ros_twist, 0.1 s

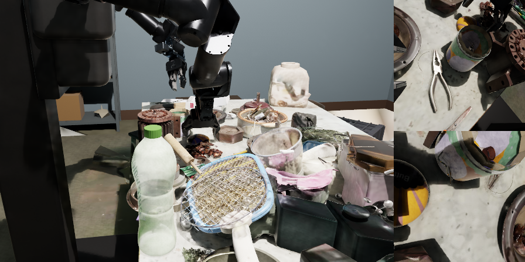R 349 51 28, 2 50 -87, 100 -2 1, 97. L 303 342 152, 0 -59 -81, -77 52 -37, 34. Camera 133 -1102 476, 16 92 -34, 99 -17 1

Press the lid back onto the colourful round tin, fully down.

right_twist: {linear: {x: 0.010, y: 0.013, z: -0.033}, angular: {x: 0.00, y: 0.00, z: 0.00}}
right_gripper: {position: 0.098}
left_twist: {linear: {x: 0.000, y: 0.000, z: 0.000}, angular: {x: 0.00, y: 0.00, z: 0.00}}
left_gripper: {position: 0.033}
